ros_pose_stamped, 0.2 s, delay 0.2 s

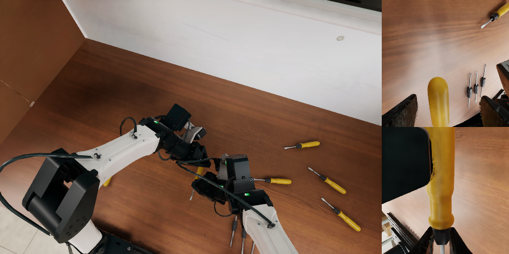R 267 25 87, -2 70 -71, 0 -71 -70, 13. L 337 35 97, -1 -71 -70, -1 -70 71, 55. Camera 164 3 771, 38 15 -91, 36 -93 0
right_pose: {position: {x: 0.2672, y: 0.0245, z: 0.0871}, orientation: {x: -0.926, y: -0.001, z: 0.010, w: 0.378}}
right_gripper: {position: 0.0132}
left_pose: {position: {x: 0.3374, y: 0.0349, z: 0.0969}, orientation: {x: 0.923, y: -0.005, z: -0.001, w: 0.385}}
left_gripper: {position: 0.0551}

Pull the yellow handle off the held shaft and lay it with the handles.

right_pose: {position: {x: 0.2671, y: 0.0245, z: 0.0870}, orientation: {x: -0.926, y: 0.000, z: 0.011, w: 0.378}}
right_gripper: {position: 0.0000}
left_pose: {position: {x: 0.3323, y: 0.0338, z: 0.0844}, orientation: {x: 0.927, y: 0.011, z: -0.013, w: 0.376}}
left_gripper: {position: 0.0558}
